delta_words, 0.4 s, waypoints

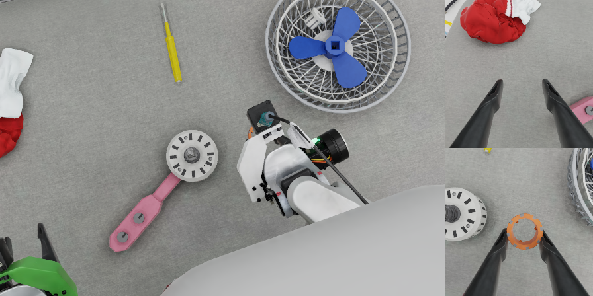R 53 709 162, -26 75 61, 90 -5 44, 30. L -245 664 24, -31 57 76, 92 0 38, 41. Camera 797, 0 98 20, 100 0 0

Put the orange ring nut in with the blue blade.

R right 86 down 5 away 102 tipnear 4 cw 28 tipleft 3 close 30 L right 0 open 1
